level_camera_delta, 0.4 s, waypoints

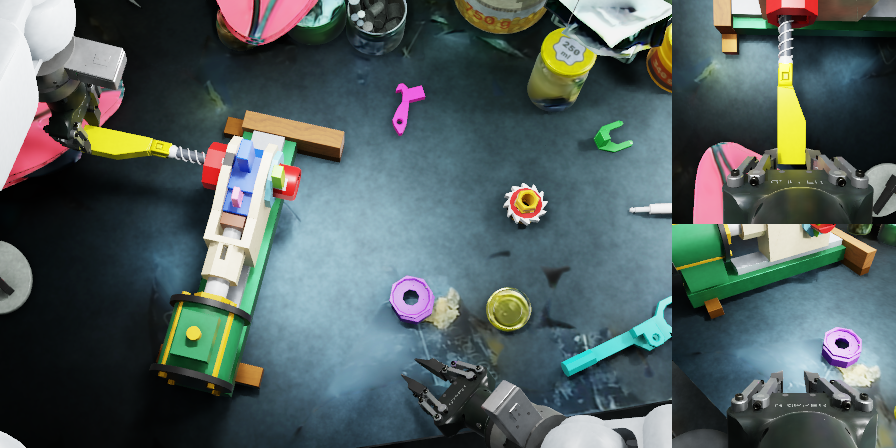R 99 1233 201, -53 70 47, 67 1 74, 25. L -315 1150 487, 0 100 -2, -22 -2 -98, 33. Camera 1278, 0 95 31, 100 0 0

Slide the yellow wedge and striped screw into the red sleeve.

R500500500500500500499 L541501492499502499467
